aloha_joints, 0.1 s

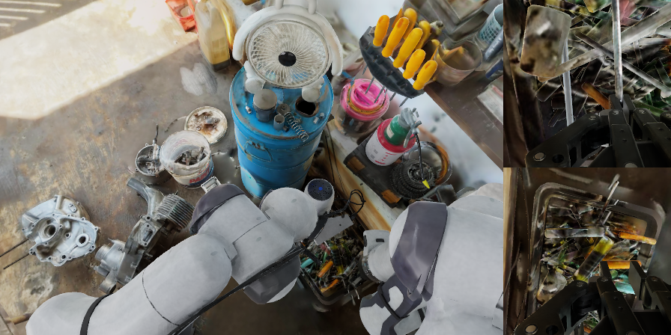R joints 6 36 -24 -159 -51 198 -21, 296 -293 250, 0 0 -100, -82 57 0, 25. L joints -41 70 -2 -94 -18 166 -65, 450 -154 106, -3 -11 -99, -66 75 -7, 7. Camera 162 1 1286, 36 9 -93, 20 -98 -1
[-0.707, 1.215, -0.029, -1.647, -0.317, 2.898, -1.143, 0.08, 0.098, 0.621, -0.411, -2.773, -0.883, 3.458, -0.366, 0.28]

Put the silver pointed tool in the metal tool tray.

[-0.714, 1.239, -0.022, -1.578, -0.327, 2.853, -1.177, 0.00, 0.098, 0.621, -0.411, -2.773, -0.883, 3.458, -0.366, 0.27]
